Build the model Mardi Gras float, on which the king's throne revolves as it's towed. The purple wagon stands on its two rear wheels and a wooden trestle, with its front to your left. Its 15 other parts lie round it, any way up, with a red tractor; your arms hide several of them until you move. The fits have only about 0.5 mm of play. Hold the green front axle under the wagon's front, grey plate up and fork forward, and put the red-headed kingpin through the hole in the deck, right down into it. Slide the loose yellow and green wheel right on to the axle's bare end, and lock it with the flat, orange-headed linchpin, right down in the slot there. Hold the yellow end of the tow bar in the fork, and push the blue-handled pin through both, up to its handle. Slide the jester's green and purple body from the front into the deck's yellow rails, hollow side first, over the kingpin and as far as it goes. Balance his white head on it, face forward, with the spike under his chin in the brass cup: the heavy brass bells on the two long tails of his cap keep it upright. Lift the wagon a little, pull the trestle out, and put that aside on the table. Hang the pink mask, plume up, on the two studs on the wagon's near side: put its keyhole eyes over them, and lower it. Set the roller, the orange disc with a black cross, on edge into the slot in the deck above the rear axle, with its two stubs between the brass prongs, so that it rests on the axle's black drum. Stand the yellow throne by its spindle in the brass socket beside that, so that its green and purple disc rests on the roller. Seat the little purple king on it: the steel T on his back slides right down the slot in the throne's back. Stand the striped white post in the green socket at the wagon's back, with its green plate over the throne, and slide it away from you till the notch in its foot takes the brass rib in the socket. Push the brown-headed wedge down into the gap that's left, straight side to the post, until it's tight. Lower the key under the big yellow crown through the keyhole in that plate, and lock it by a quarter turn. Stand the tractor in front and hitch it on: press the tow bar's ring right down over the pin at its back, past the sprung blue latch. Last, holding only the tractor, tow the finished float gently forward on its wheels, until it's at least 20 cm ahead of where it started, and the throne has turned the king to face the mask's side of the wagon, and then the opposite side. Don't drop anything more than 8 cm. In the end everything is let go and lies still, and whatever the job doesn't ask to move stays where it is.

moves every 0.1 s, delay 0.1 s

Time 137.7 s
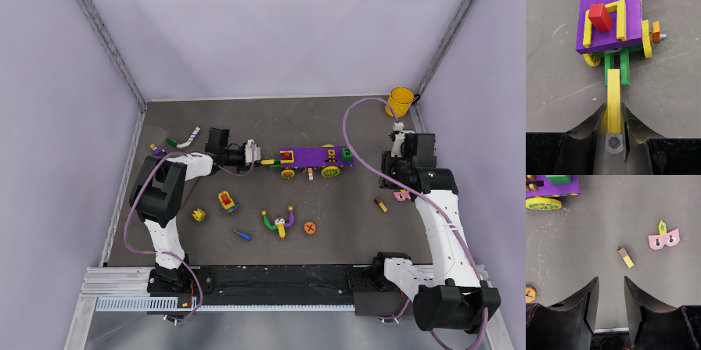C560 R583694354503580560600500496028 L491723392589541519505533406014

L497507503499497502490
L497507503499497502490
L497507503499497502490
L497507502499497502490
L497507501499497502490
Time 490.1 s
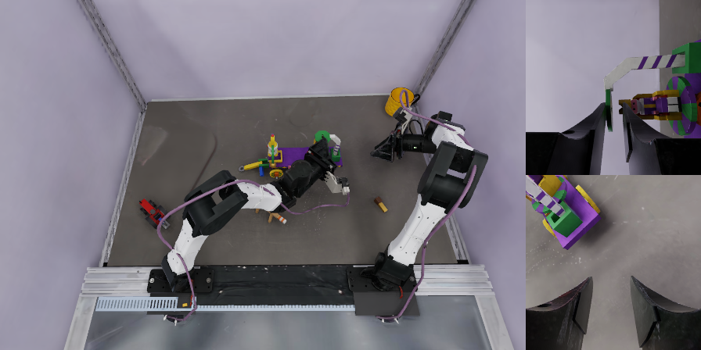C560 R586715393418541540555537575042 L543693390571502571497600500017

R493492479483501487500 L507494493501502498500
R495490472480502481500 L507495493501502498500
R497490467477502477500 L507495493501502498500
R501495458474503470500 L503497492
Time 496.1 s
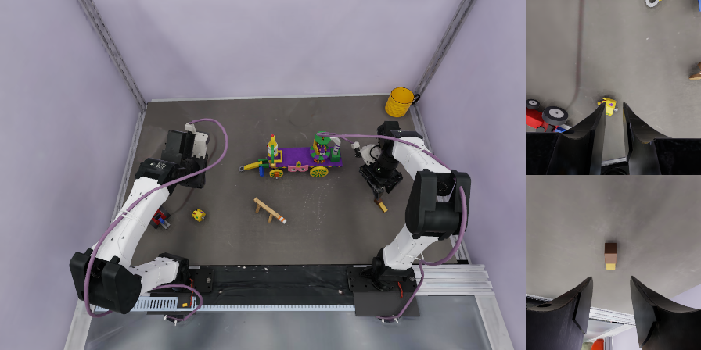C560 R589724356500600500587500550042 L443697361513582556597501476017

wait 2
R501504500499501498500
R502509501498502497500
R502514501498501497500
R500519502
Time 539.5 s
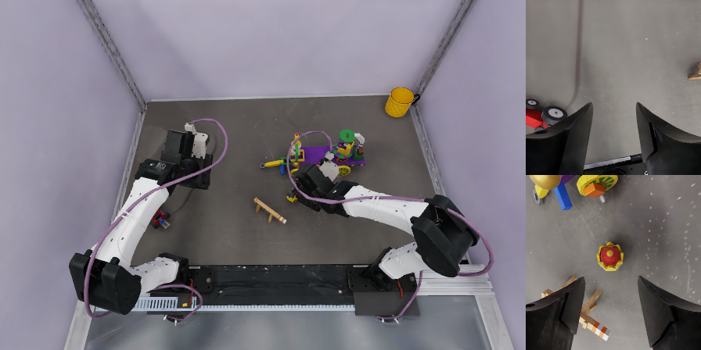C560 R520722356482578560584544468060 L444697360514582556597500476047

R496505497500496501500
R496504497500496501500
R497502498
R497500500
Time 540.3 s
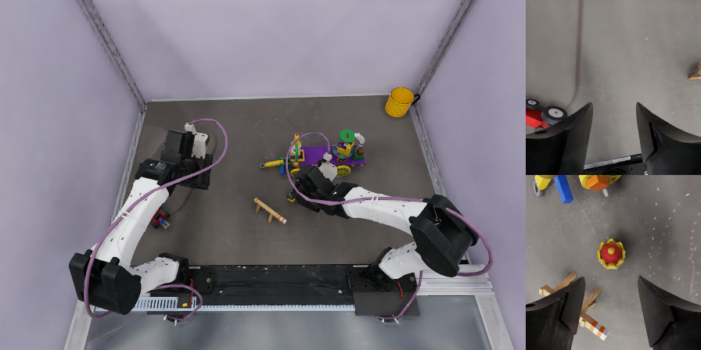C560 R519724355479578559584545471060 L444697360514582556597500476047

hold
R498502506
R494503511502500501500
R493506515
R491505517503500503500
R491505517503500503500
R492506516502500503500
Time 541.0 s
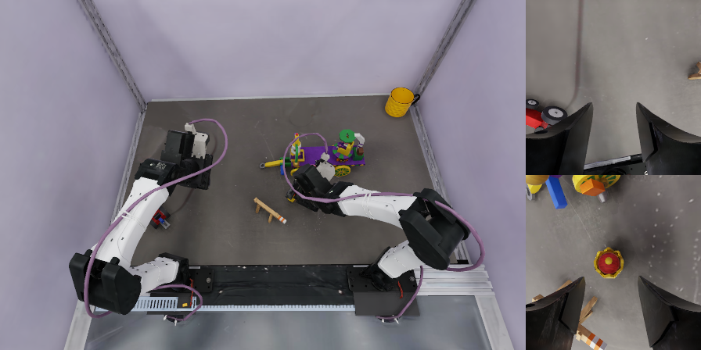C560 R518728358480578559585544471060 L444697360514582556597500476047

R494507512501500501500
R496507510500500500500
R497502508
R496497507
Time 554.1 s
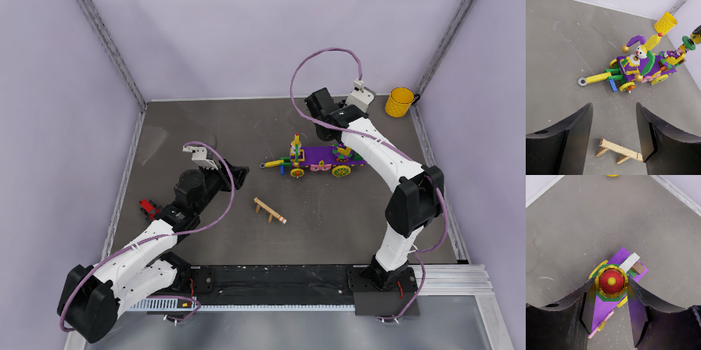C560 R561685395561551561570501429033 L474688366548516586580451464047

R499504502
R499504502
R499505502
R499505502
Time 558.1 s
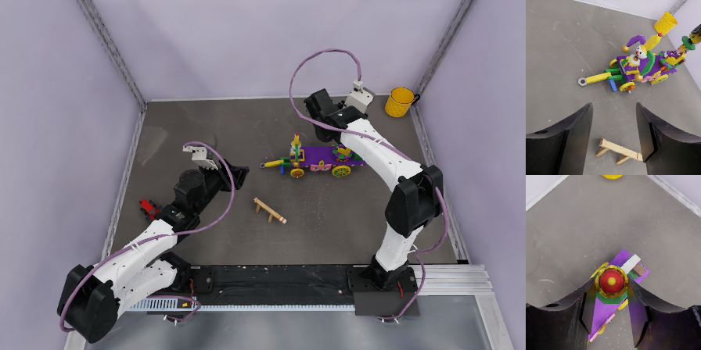C560 R561685395562550561570501429033 L474688366548516586580451464047

R498499499
R499498499
hold
R501496500
R503494500
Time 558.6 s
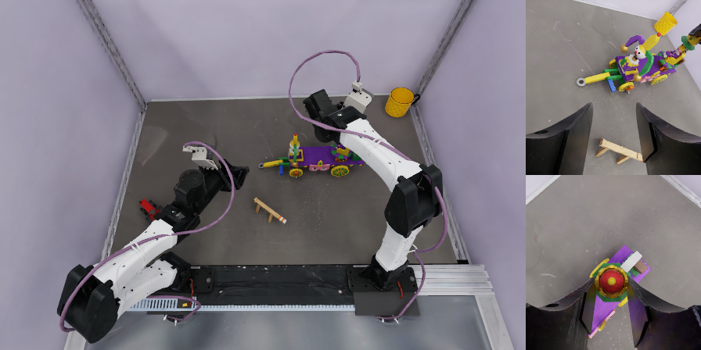C560 R559686395559552561571502430033 L474688366548516586580451464047

R505493500502500498490
R506493500502500498490
R505494500502500498490
R506494500502500498490
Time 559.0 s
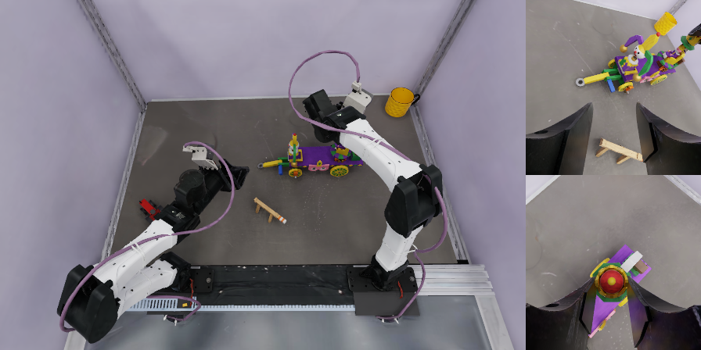C560 R559686395559553562571502430033 L474688366548516586580451464047

R506494500502501498490
R505493499
R505492499
R504493499
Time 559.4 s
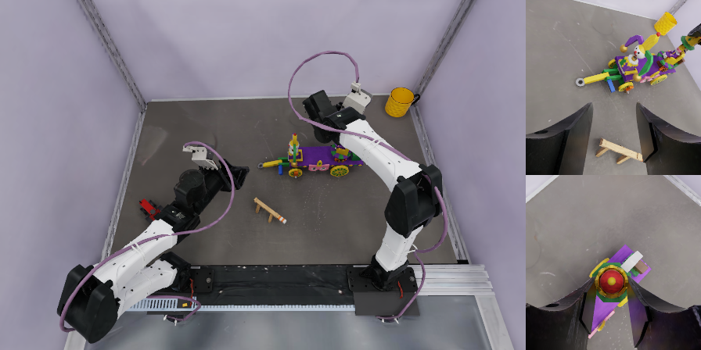C560 R559687395559552562572502430033 L474688366548516586580451464047

R504493500
R504496500
R503499500
hold
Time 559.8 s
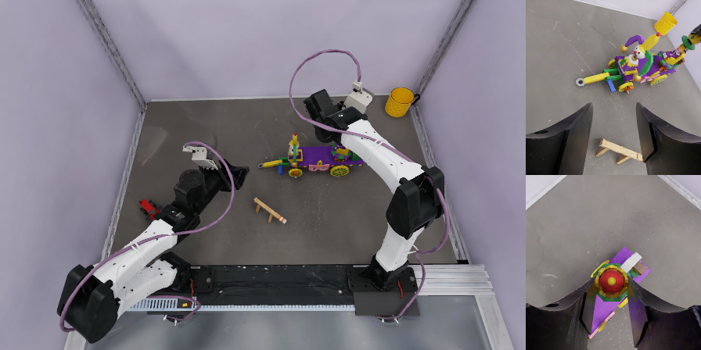C560 R559685395559551562571503430033 L474688366548516586580451464047

hold
hold
hold
hold
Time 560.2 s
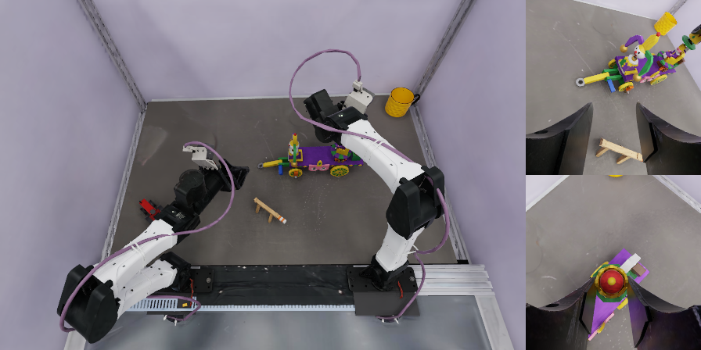C560 R560685395560550562571503430033 L474688366548516586580451464047

R499502500
R499503500
R499503500
R499504500499499500490
R499505500
R499505500
R498506500498499500490
R498506500
R497505501
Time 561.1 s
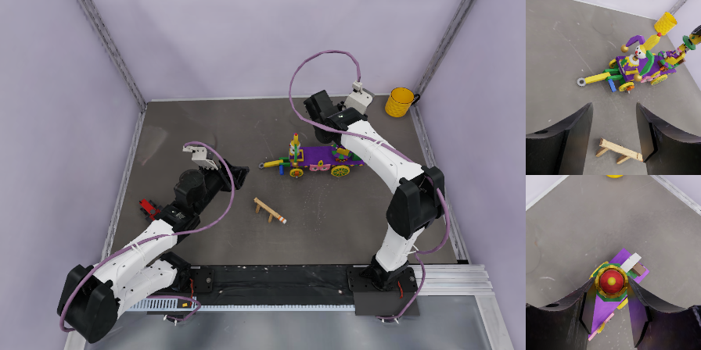C560 R560685395560550562571502430033 L474688366548516586580451464047

R497505501
R497505501
R497505501
R497505501
R497505501
R497505501
R497505501
R497504501
R498504501
R498503500
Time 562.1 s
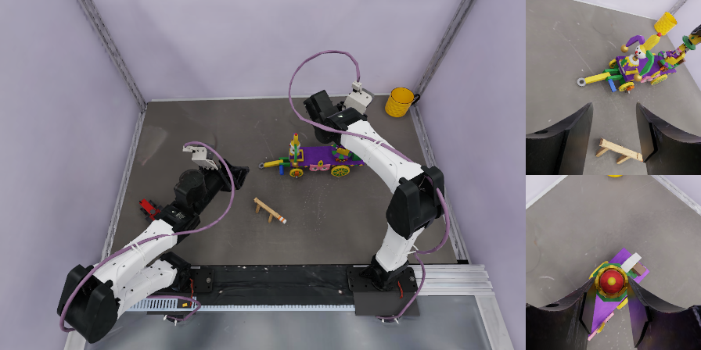C560 R560686395560550562571501430033 L474688366548516586580451464047

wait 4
R500501500
R499502500
R501502500
R503502501
R502503501
R499504501
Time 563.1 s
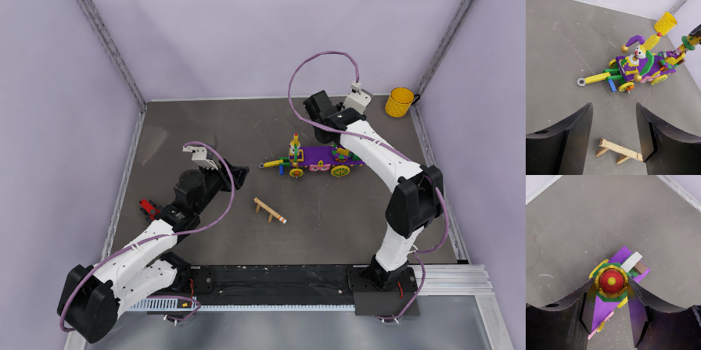C560 R560686395560551562572501430033 L474688366548516586580451464047

R500504500
R502504500
R503504500
R502503500
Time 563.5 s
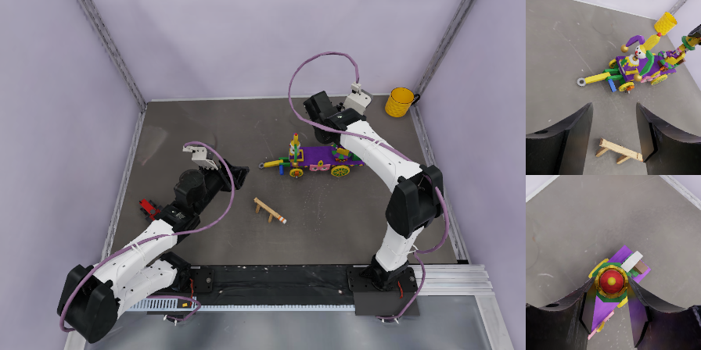C560 R560687395559552562572501431033 L474688366548516586580451464047

R502501500
R502501500
R502501500
R502501500
R502501500
hold
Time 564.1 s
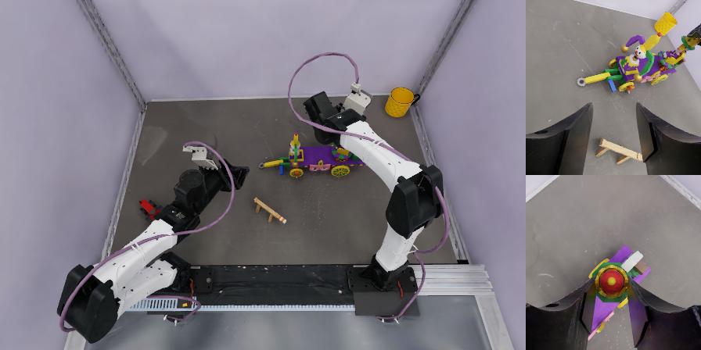C560 R560688395559551562572501431033 L474688366548516586580451464047

hold
hold
hold
hold
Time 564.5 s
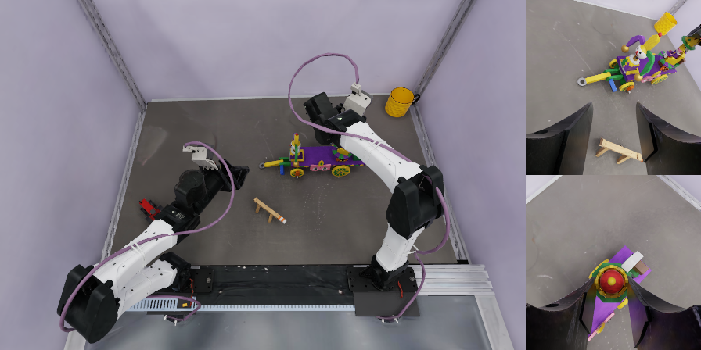C560 R560688395560551562572501430033 L474688366548516586580451464047

hold
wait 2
R492500508501486500490
R484499517503471499490
R484498515502461499490
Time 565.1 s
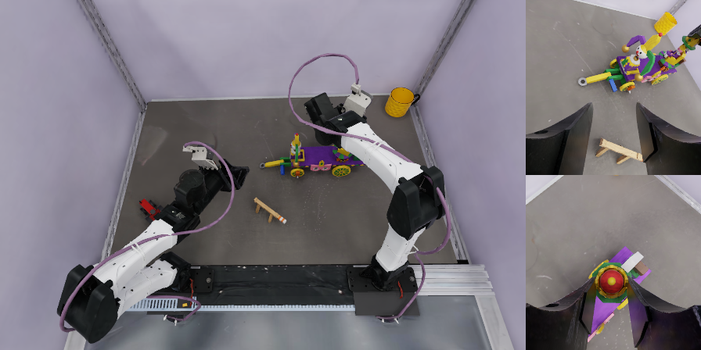C560 R560688395558549565574501433033 L474688366548516586580451464047

R483498513501456499490
R481499510499454498490
R479499506499454498490
R480500504499454498490
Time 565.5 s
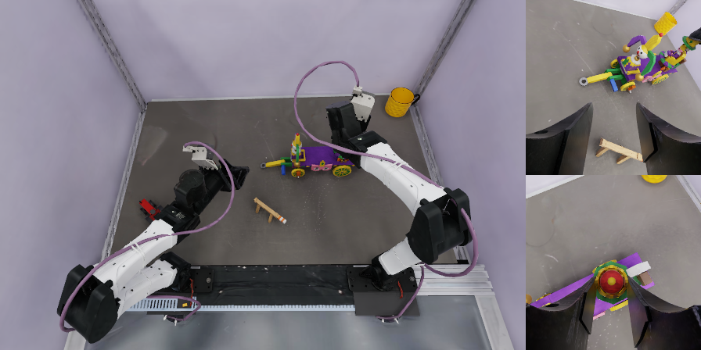C560 R561688395533549581592501462033 L474688366548516586580451464047

R479501501499453498490
R479501499499453498490
R479501497499453498490
R479501494499454498490
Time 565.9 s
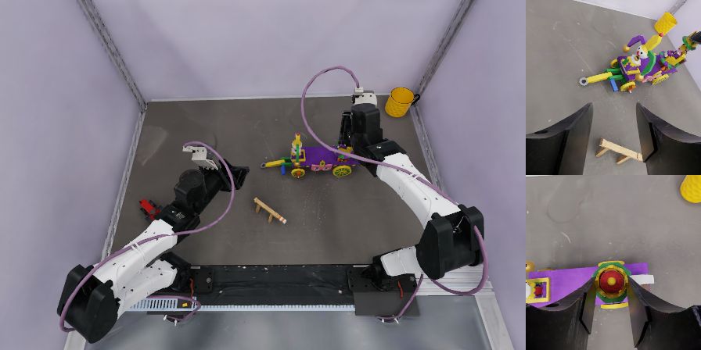C560 R560688395502550586600500498033 L474688366548516586580451464047

R480501492499454498490
R481501490499454498490
R482501488499454499490
R484501489499456499490
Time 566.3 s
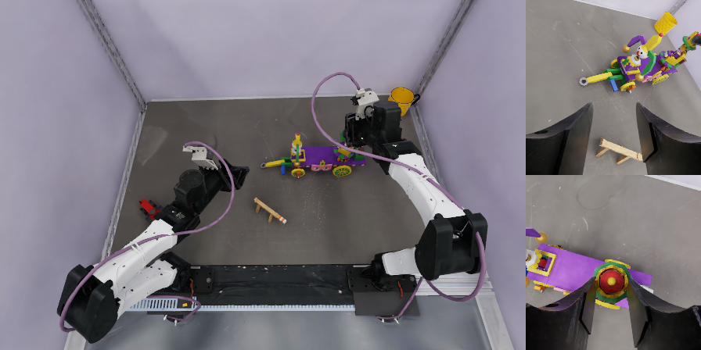C560 R560688395471550581594499534033 L474688366548516586580451464047

R486501489498458499490
R492502494497467499490
R497502500497476499490
R498502500498485499490
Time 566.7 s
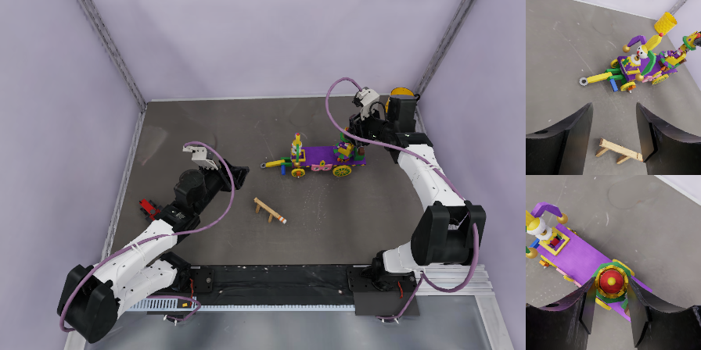C560 R560688395447551568578498563033 L474688366548516586580451464047

R498502499499491499490
R498502499499495499490
R498502500499497499490
R498502500
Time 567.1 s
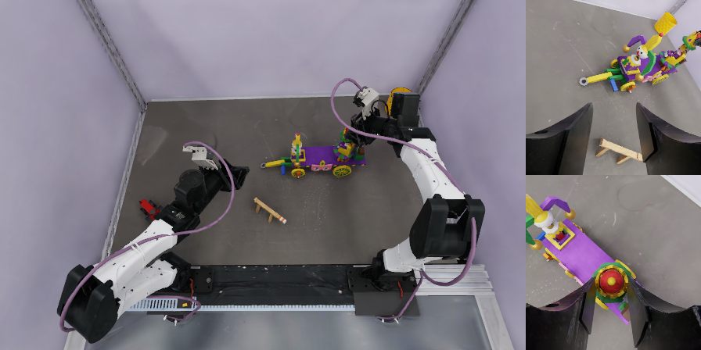C560 R560688394441551563572498569033 L474688366548516586580451464047

R498502500
R499502500
R499502500
hold
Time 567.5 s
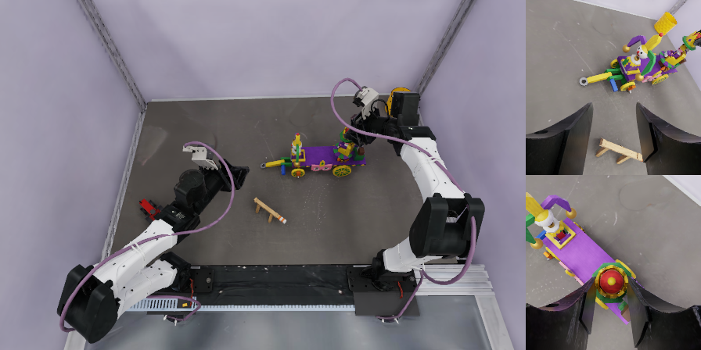C560 R560688394440551562571499570033 L474688366548516586580451464047

hold
hold
hold
R500501500499501500521 L497503499498499501500
R500501500499501500521 L493505498495497503500
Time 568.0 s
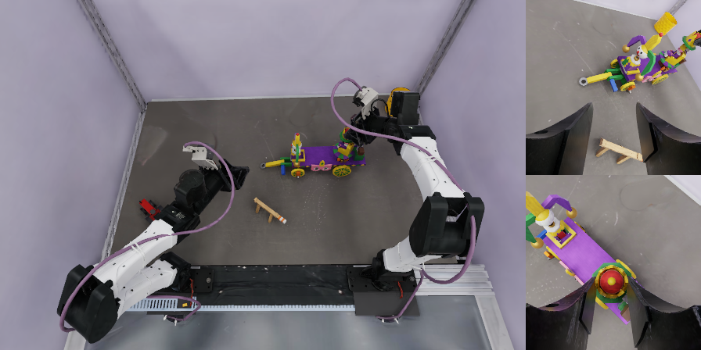C560 R559688395440552561571499571033 L474688366548516586580451464047

R500501500499501500520 L490506496493496505500
R501495503 L487506495492495506500
R501492503504501499500 L482500494491494507500
R501492503504501499500 L477498493490492508500
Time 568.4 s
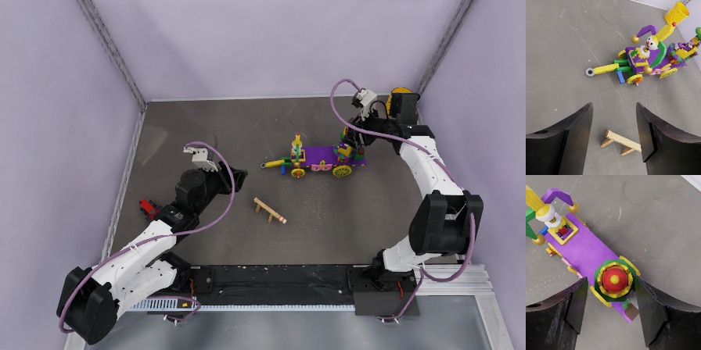C560 R559690394440554559571502571053 L472691365546524586582453469047

R501492503504501499500 L465501489484489511500
R502493503503501500500 L454505485480486514500
R503490501504501500500 L437508480474482516500
R503487500505501500500 L426510474470479517500
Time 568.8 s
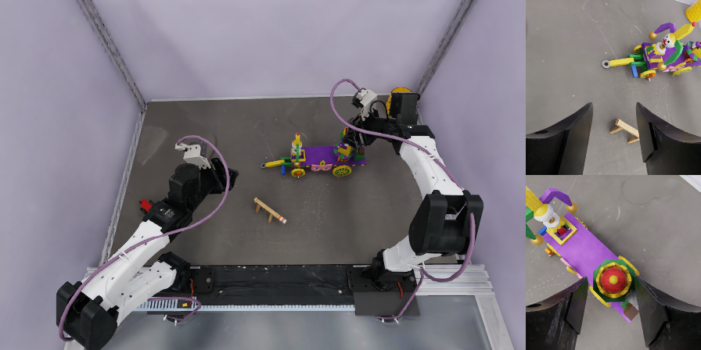C560 R560690394440554559571501570053 L464689363535536586588457482047

R504482497506502500500 L419512472469478516500
R506479494507502500500 L419513469469478514500
R511478489506505500500 L422522469468479512500
R515481484503508500500 L426526470467481509500
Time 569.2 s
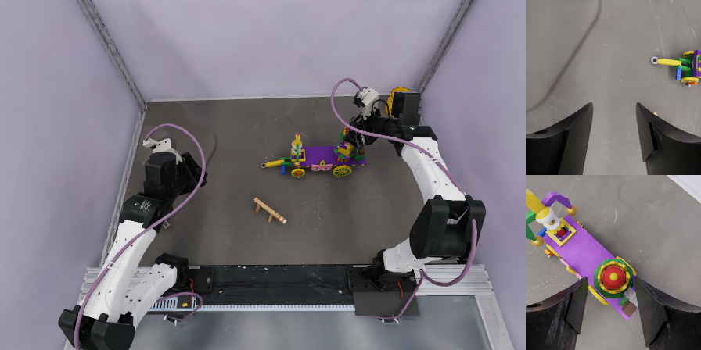C560 R560687393441553562572498570053 L442687360510555583593465512047

R522495472494517499500 L430532471466481506500
R527509460485524500500 L432534473467481503500
R532524446476532500500 L436538474469480499500
R536532438472538499500 L438541476470479497500
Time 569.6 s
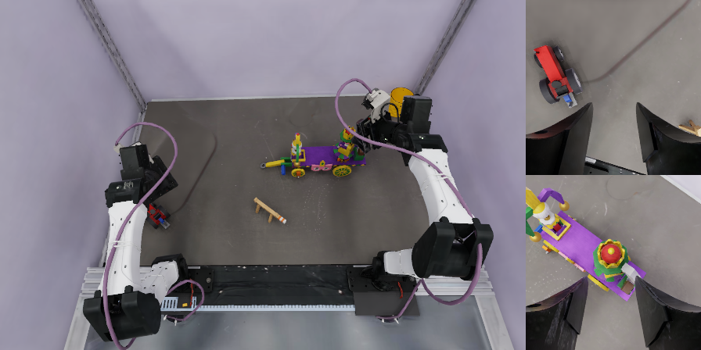C560 R566683386453555569581497558053 L414697353482580558584482550047

R537534435472541498500 L447541480473481495500
R537534434473542497500 L456539486477483494500
R532529442479538497500 L470533493483488495500
R528525450483533497500 L477525498489492497500
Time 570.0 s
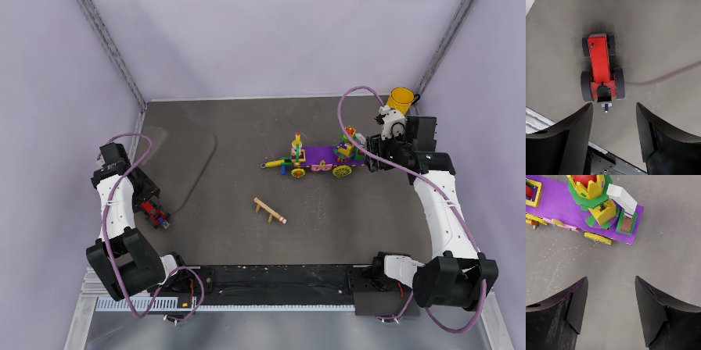C560 R576690368479571567596503526053 L398712348479594527569495572047

R521520461488526497500 L485517503495496499500
R517515470491520498500 L489512504498498500500
R511511480494514499500 L494505501
R506508486496509499500 L497502498498499500500
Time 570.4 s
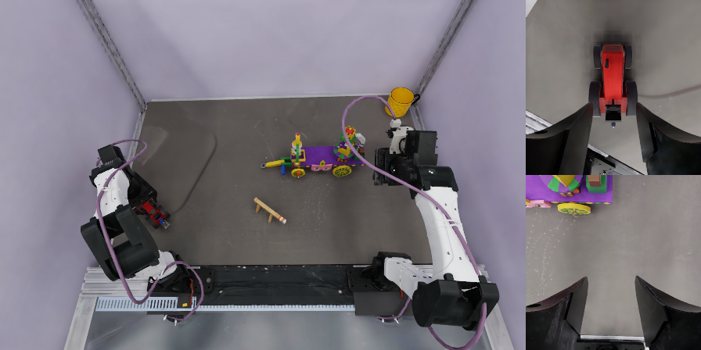C560 R582694357497578563600502502053 L394719348481596519566498575047

R503507491497506500500 L499501495
R501505494497504500500 L500501493497500500500
R500505496498502501500 L500501493497500500500
R499504497 L500500493497500500500
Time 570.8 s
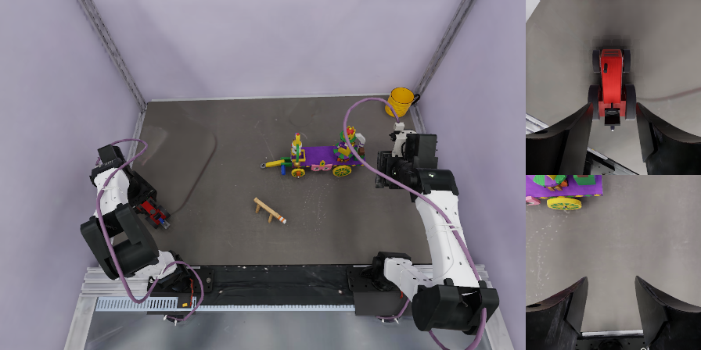C560 R583694355502579562600500497053 L394720349481596520566498575047

R499504498 L500500494497500500500
R499504498 L500500494
R499504498 L500500495
R499503498 L501500496
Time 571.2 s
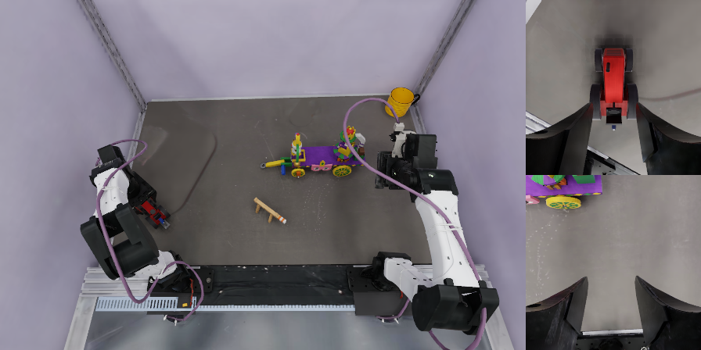C560 R583695354502579561600501496053 L393720348480596518565499576047

R499502499 L501500498
hold
hold
hold
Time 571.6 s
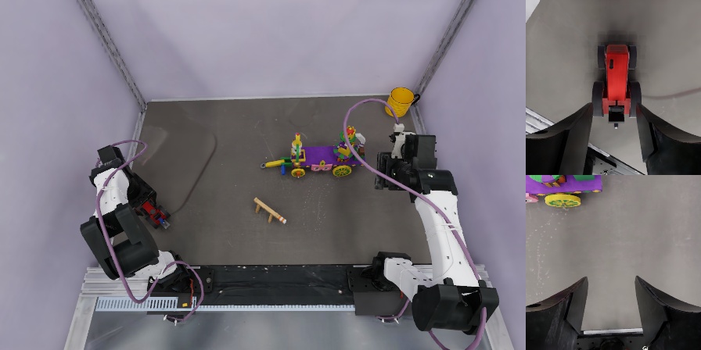C560 R583696354502580560600501495053 L394720347481597517565500576047

hold
L498504506502501502500
L497508511504502504500
L496513511504502503500
L495518509503501502500
L496520507
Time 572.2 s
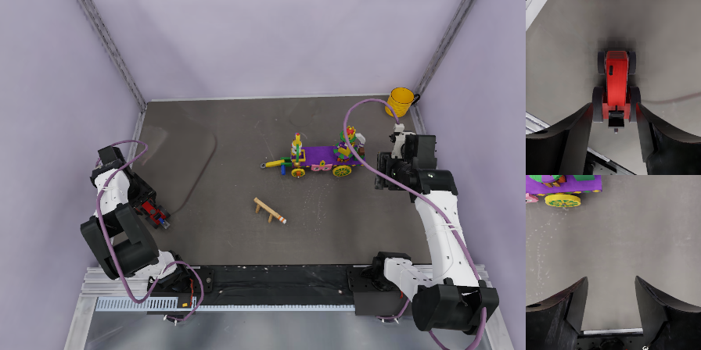C560 R583696354502580560600501495053 L393721348479596519566500575047

L496520507
L498518505501500501500
L500516503500500500500
L500511502
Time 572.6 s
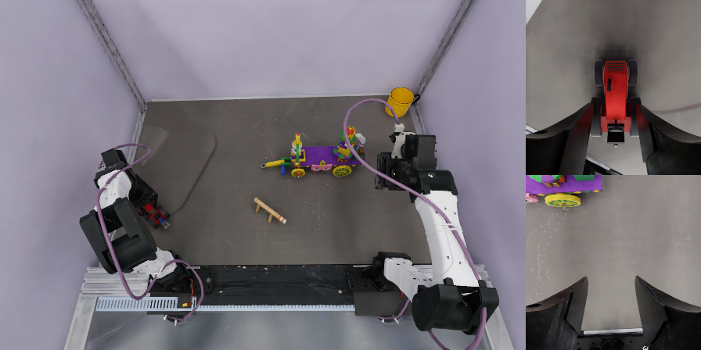C560 R583696354502580560600501495053 L392726349479596518566500575047

L500508501
L500506502
L501505501
L501505501
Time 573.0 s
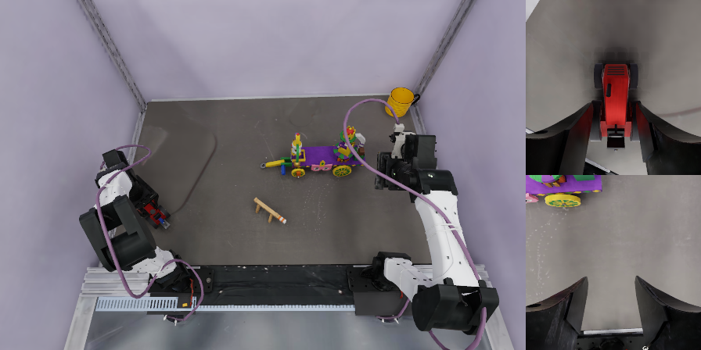C560 R583696354502580560600501495053 L392727349479596518566501575047

L501505501
L501504501
L500502501
hold
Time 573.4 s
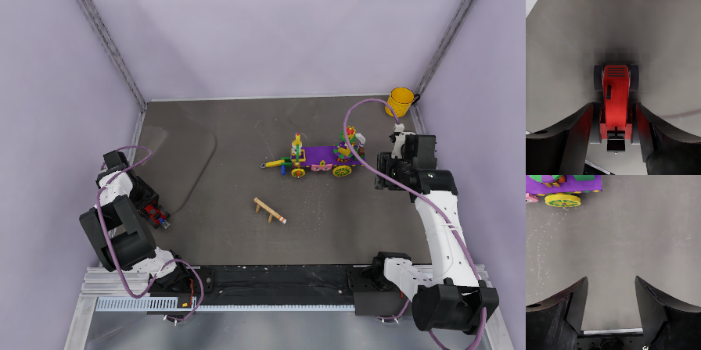C560 R583696354502580560600501495053 L392728349479596518566500575047

hold
hold
hold
hold
L501500499500500500460
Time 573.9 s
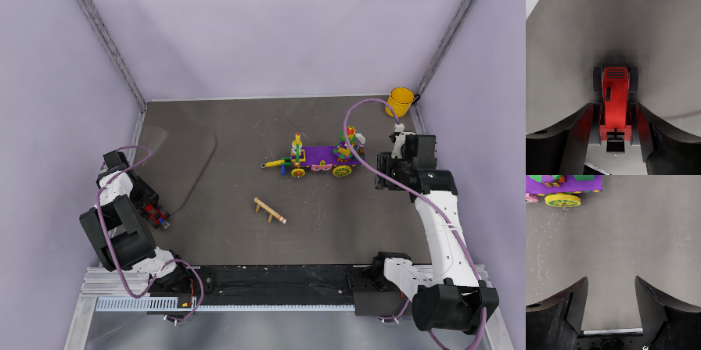C560 R583696354502580560600501495053 L392728349479596518566500575047

L501500499500500500460
L500500500500500500463
L500500499500500500477
L500500498499500500477
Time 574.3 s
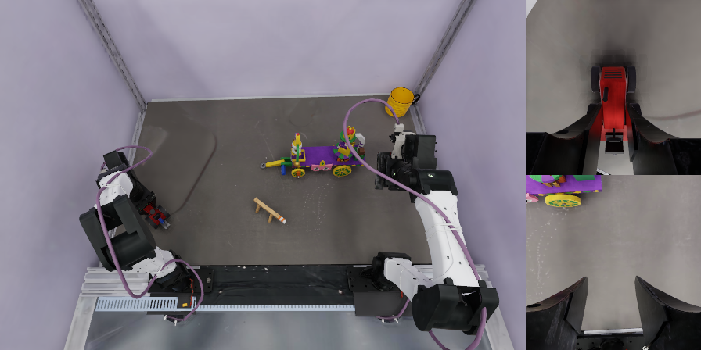C560 R583696354502580560600501495053 L392728349479596518566500575024

L501500498499500499477
L502496496
L502492495498500499490
L506486496497498498490
L509480497497497498490
L513472501497493497490
L516465508499490497490
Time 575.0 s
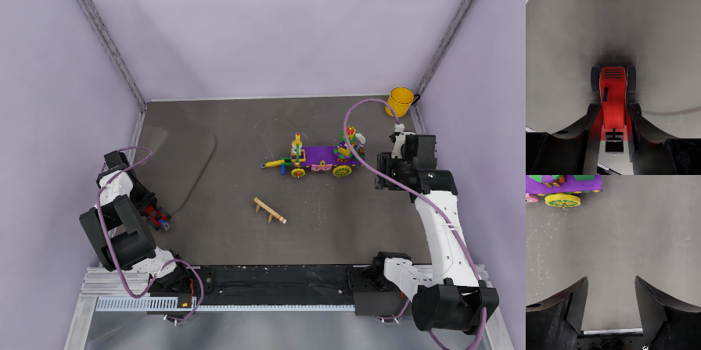C560 R583696354502580560600501495053 L394728347481597514565502576024

L522456520501485498490
L528452526501481498490
L540450532500477498490
L548451535499473497490
